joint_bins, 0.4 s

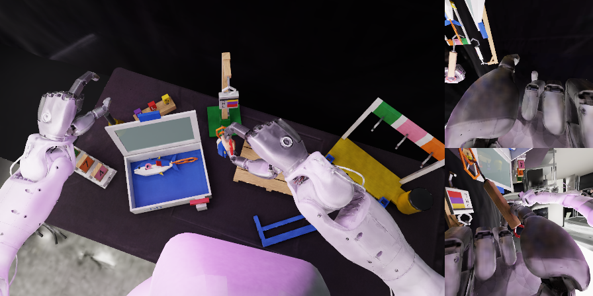R joints 75 -41 23 111 -96 5 -5, 419 83 363, 8 76 -65, -80 -34 -50, 17, tips -48 -81 193, -45 -107 194, -27 -77 97, -7 -80 91, 11 -88 81. L joints -11 -63 101 97 -98 -38 12, 484 431 311, 87 -35 -34, 48 49 73, 48, tips -53 66 196, -52 124 196, -27 77 97, -6 80 92, 12 87 83. Camera 179 28 1032, 32 10 -94, 28 -96 0

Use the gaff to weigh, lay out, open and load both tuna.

128 127 129 126 128 128 129 0 128 128 128 128 128 128 128 128 128 128 128 128 128 128 128 128 128 128 128 128 128 128 132 128 128 128 128 128 128 128 128 128 128 128 128 128 128 128
